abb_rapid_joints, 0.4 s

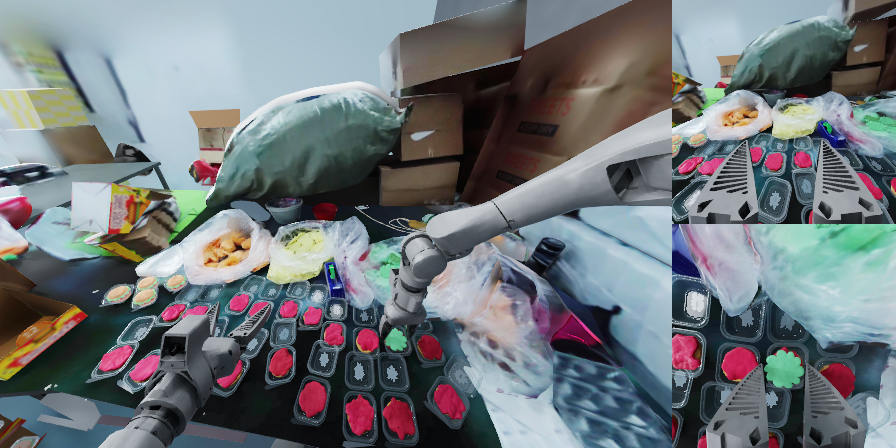R joints 63 -42 -145 -122 161 -13 -47, 364 -160 45, 0 0 -100, 5 -100 0, 70. L joints 127 -3 -9 -162 -5 16 -6, 348 259 214, 93 -1 -35, -1 -100 -2, 119. Base. Camera 48 26 657, 84 -1 -54, -1 -100 0
T_ROB_R: MoveAbsJ [63.0,-41.7,-144.9,-122.5,161.3,-13.4,-46.6], vmax, fine, tool0;
T_ROB_R: g_MoveTo 69.6;
T_ROB_L: MoveAbsJ [127.4,-2.9,-8.6,-162.5,-4.5,15.7,-6.3], vmax, fine, tool0;
T_ROB_L: g_MoveTo 118.7;
Set_base [0.0,0.0,0.0];

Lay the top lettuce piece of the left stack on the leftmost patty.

T_ROB_R: MoveAbsJ [64.7,-42.3,-144.9,-123.2,162.3,-14.3,-47.4], vmax, fine, tool0;
T_ROB_R: g_MoveTo 71.4;
T_ROB_L: g_MoveTo 118.5;
Set_base [-0.1,0.0,0.0];
